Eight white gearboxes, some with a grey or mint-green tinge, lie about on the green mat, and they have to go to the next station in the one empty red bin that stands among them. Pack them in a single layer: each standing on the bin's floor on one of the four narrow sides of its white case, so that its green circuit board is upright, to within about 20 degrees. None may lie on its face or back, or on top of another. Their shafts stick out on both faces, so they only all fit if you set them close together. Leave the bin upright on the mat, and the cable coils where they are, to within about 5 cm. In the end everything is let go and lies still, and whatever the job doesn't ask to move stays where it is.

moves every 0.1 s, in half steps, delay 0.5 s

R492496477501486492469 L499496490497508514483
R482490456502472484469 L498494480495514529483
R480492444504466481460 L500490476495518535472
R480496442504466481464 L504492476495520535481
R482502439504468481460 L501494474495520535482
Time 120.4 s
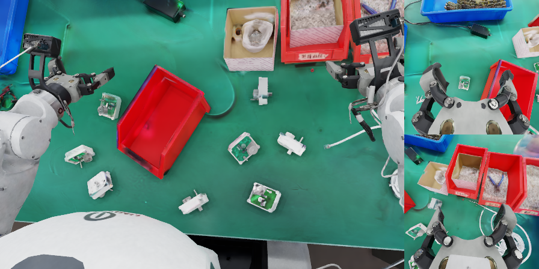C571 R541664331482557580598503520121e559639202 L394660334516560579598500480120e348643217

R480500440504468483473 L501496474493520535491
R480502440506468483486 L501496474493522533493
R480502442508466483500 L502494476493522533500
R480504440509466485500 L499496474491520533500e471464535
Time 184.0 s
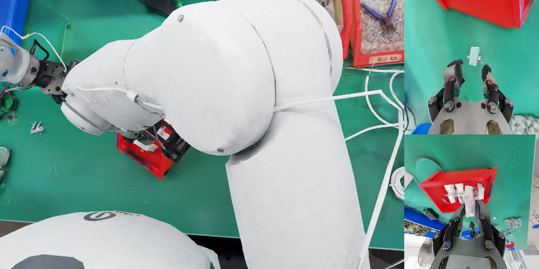C571 R430669295493600503441498419022e495557277 L377689327540591492473504404041e346573277

R494502497 Le517494510
hold
hold
hold
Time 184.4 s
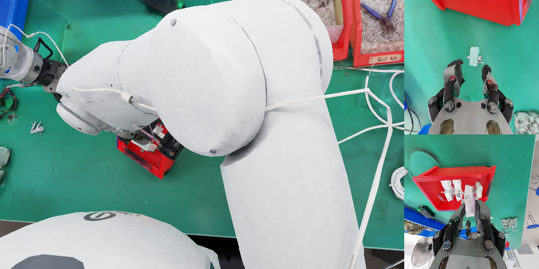C571 R428669295493600503445499416022e494557278 L378689327538592490468503405041e348573278

hold
hold
R498524500505502487490
R496548500510504475490
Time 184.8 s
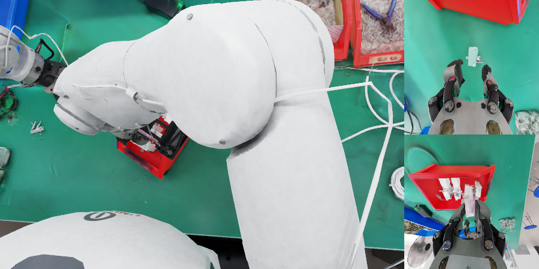C571 R427670295493600502447498415022e494560279 L378690326538592489467502406041e350573279

R495562492502500476490
R501562494494498482490e467568511
R504560500495500488490e490574517
R499562490493502495490 Le511494507
R499562492 L506514499498502500500e517506512
R502564496 L510530497498504502500
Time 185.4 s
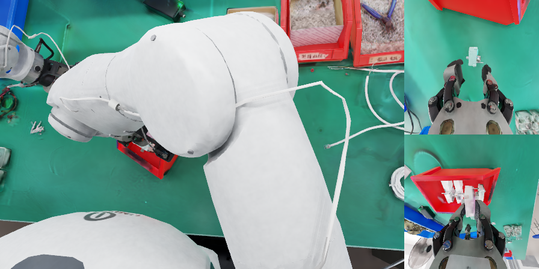C571 R426675295503600506445506417022e487564278 L378690327538592489467502405041e350573279

R500564498e505568510 L515540492
R500562496e509574509 L517540492
R502546496 L516536494
R504526504 L514530495
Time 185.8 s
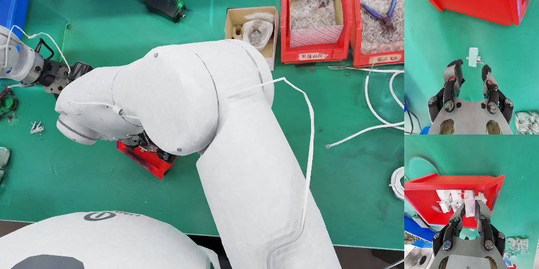C571 R427687295511599503446508416022e483576280 L378690327538592489467502405041e352573280

R507514509 L508518497500502500460
R507510509e517526504 L504510498500502500460
R502506504500500500514e517526506 L502504500500500498473
R498506496498502500513 L504502498500500498479
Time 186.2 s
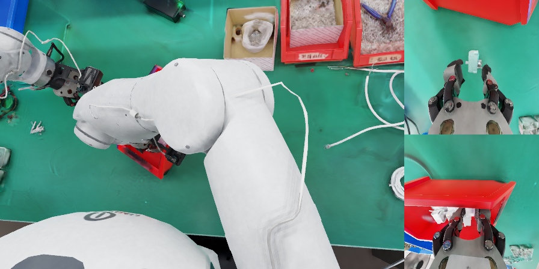C571 R427699295511599503446508416022e483587281 L380697326537592488466501406041e354577282

R497478494498500500511 L504474498500502500479
R500452498 L504444498502502498479
R498418502 L506408497504504496490
R500398502 L507390493506506495490
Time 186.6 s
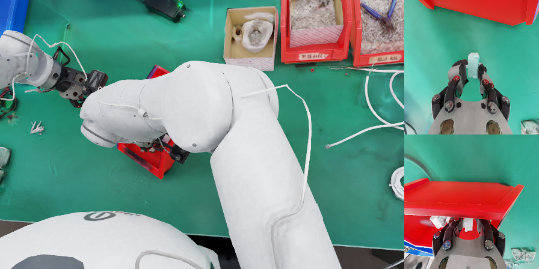C571 R429702297512599503446509416022e485591282 L381700326537592488465501406022e355578283

R516392502507500505500e555430511 L524386484506508495490
R532398503511500509500e575430509 L535392472506508495490
R548426499509498509513 L544420461506506495490e475440454
R554450499507498507513 L544442459504504496490e482454462
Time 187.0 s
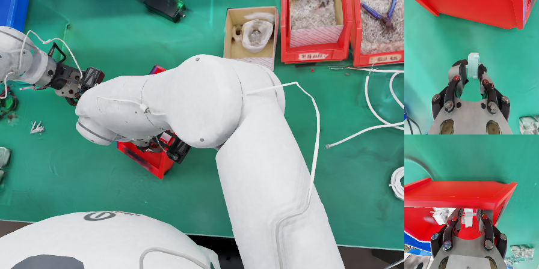C571 R428696296512599502446508416033e487589283 L382692325537592487464502407022e353573281

R542474498504500504508 L535466466
R542482498504500504513 L535478468502504498490
R554486497504498504512 L542484458502504498490
R568490499506500503519 L553484450502506496490
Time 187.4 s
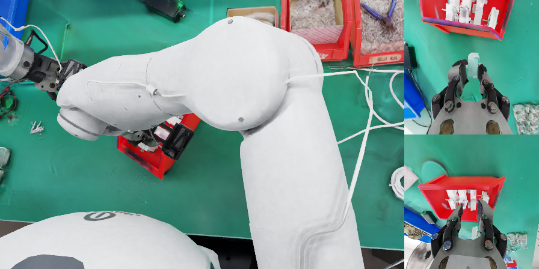C571 R434674296507600507445509417038e499575284 L388670320539592490459507409022e348557273

R568494497507500505513 L551488451504506496490
R568500495507498505510e561468482 L551494451504504496490
R568502497507500505500e556468478 L553498450502504496490
R570504495504500504500 L553500450502506496490
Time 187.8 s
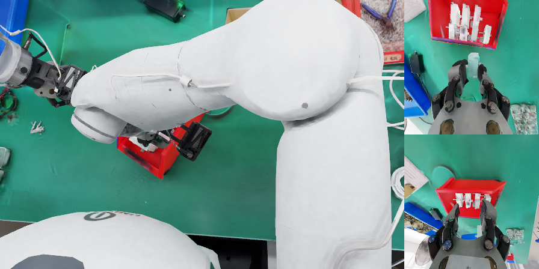C571 R442671296504599509445510417053e509570284 L394665314540591490457508410022e346552268

R568508495504500504500 L551502451502506498490
R542506496 L531500467
R534510497502500502500e517482488 L527502471500502498490
R532514499e515480486 L531504473502502498490
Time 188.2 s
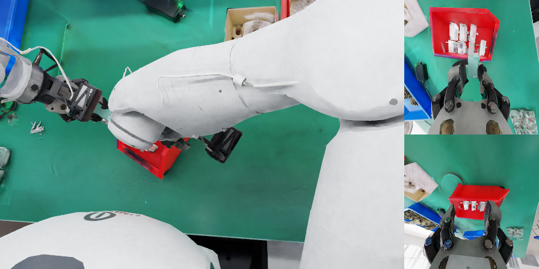C571 R455670296500599514445512417070e522565282 L404664305541591491454512412022e346549266

R542516496502500502500 L533504467
R524508498 L520502478
R516512496e498488496 L514506482500502498490
R510514499502500502500e490488499 L515508484
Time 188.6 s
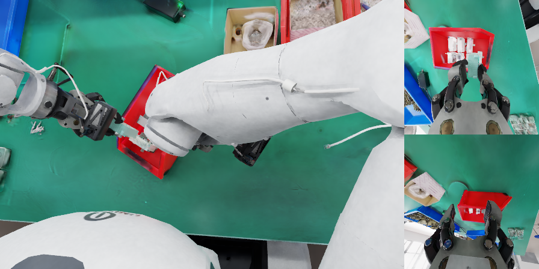C571 R466671296497598518445513418071e533563278 L413664297542590491452514413022e348547266

R514516497 L514510482
R510512497 L513508485
R508512497 L511506487500502498490
R506512497502500500500 L511506487
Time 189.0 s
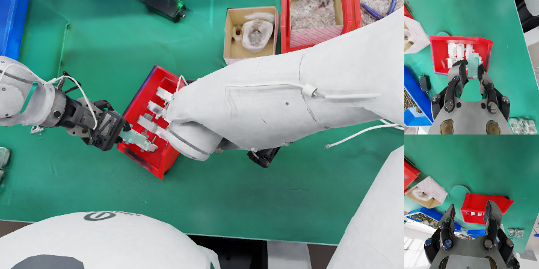C571 R471674295496598519444513418071e535561276 L417664293543590491451515414022e349547267

R508512497e488490499 L511506487
R508512495500498502500e486486499 L511506487
R506506497 L507504491
R504502498 L503504494e494508501
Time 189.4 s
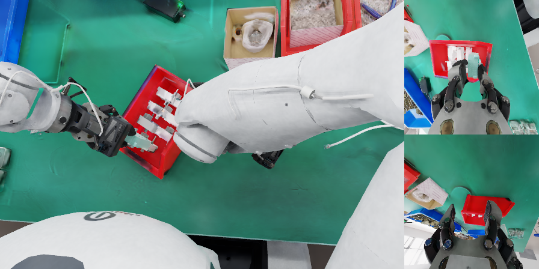C571 R473676295496598520444514418071e534560276 L420666291543590491450516415022e349548268

L502502496e494506501
L502502496
hold
hold
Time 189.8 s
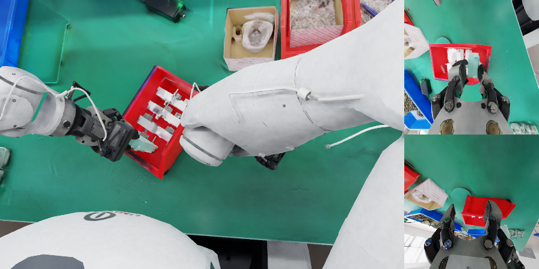C571 R474678295495598521444514418071e533559276 L421666289544590491450516415022e350548268

hold
hold
hold
hold
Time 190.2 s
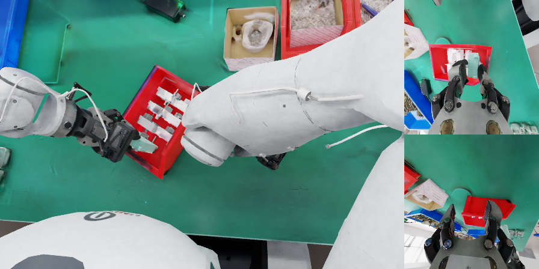C571 R474678295495598521444514418071e533559276 L422667289544589491450516415022e350549269

L502522500497498506490
L504546502493498513490
L510556501491500515490
L516556500489500513490
L514556501491500509490
L508558501495500507490
L502558500e509552525
L502558500e500554520
L500558500
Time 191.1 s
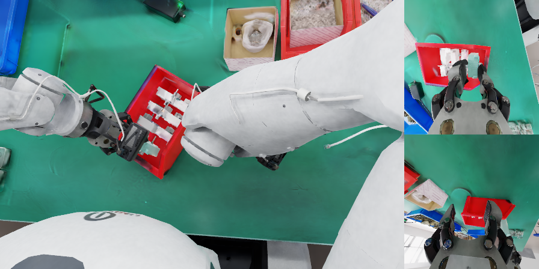C571 R474678295495598520444514418071e533559276 L423675289537592486450507414022e357553276

L500558500
L500542500
L500524500
L500512502
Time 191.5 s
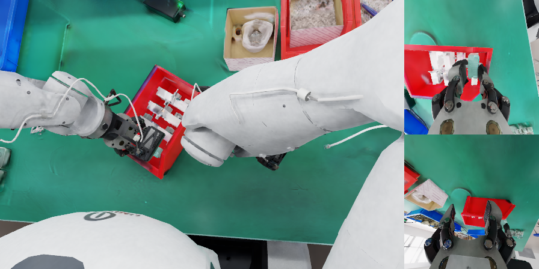C571 R474678295495598520444514418071e533559276 L424687289533593483450502414022e362561282

L500508502
L500506502502502500514
L500504502502502500512
L498478502500500500510
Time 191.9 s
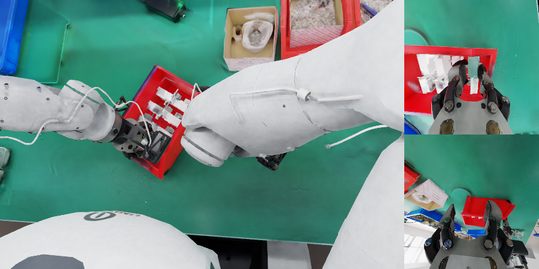C571 R474678295495598520444514418071e533559276 L424696288533593483450502413022e364569285

L498452502
L489426507504500500500
L477414508506500497500e441444456
L455434511508500497506e429460449
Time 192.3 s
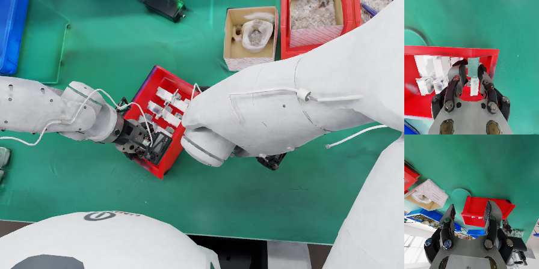C571 R474678295495598520444514418071e533559276 L425698288533593483450503414027e364570285

L443458512510500497506
L434478507510498497515
L435486509510498497513
L435490509508498497519
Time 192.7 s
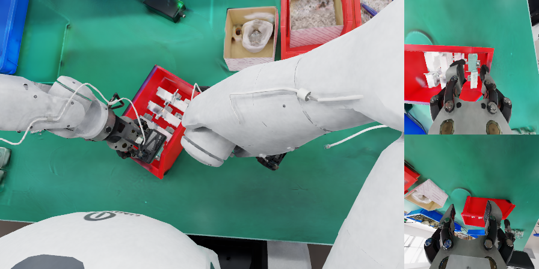C571 R474678295495598520444514418071e533559276 L423688288533593484450503414032e360563282

L435490509508498497513
L433492509510498497516e442508441
L435494509510498497510e444512439
L437496508508498497507
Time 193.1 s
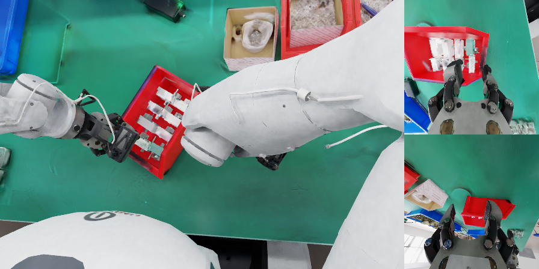C571 R474678295495598520444514418071e533559276 L412680290535593490449510414045e347558272

L435496509508498497500
L459498508
L463498508504498500500
L461496508506500499500
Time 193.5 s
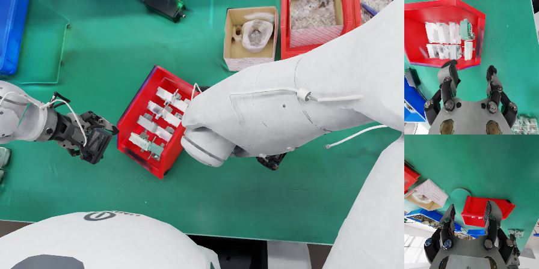C571 R474678295495598520444514418071e533559276 L398678292537593496450516415065e337558262

L457498508506498499500e476510462
L475498507e484510476
L479498506
L479498506504500500500
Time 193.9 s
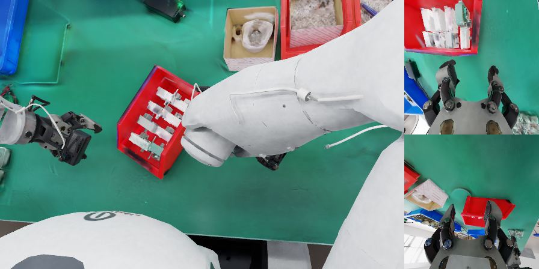C571 R474678295495598520444514418071e533559276 L388678292539592500450521416070e330559253

L476500504
L482500504
L484500506504500500500
L484500506
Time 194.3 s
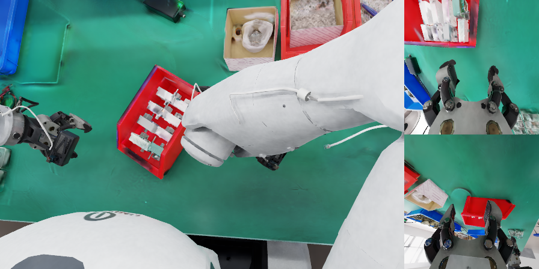C571 R474678295495598520444514418071e533559276 L382678293540592502450523416070e326560247

L484498506
L484498506
L488500505
L494500503
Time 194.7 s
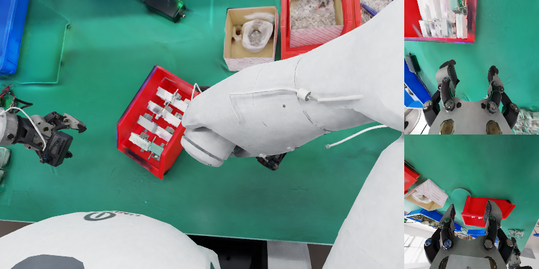C571 R474678295495598520444514418071e533559276 L378678294540592503450525417070e326560245

hold
hold
hold
hold
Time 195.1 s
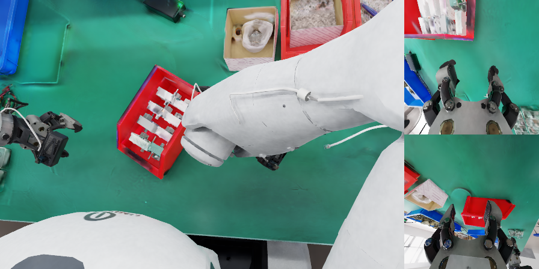C571 R474678295495598520444514418071e533559276 L376678294540591504450526417070e325560244

hold
hold
hold
hold
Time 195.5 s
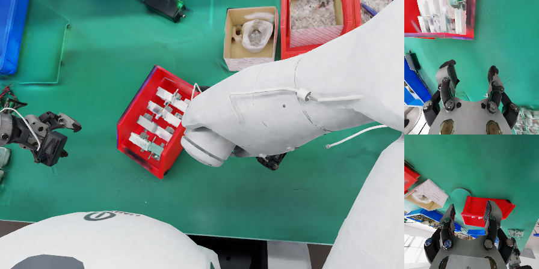C571 R474678295495598520444514418071e533559276 L375678294540591504451526417070e325560244

hold
hold
hold
hold
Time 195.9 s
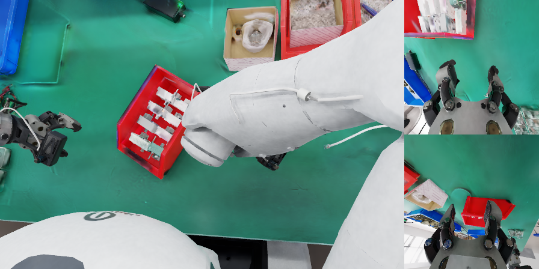C571 R474678295495598520444514418071e533559276 L375678294540591505451526417070e325560244

hold
hold
hold
hold
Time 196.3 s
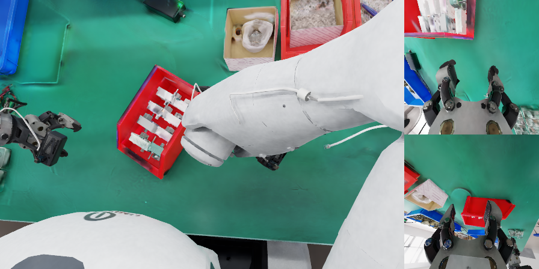C571 R474678295495598520444514418071e533559276 L375678294540591505451526417070e325560244

done
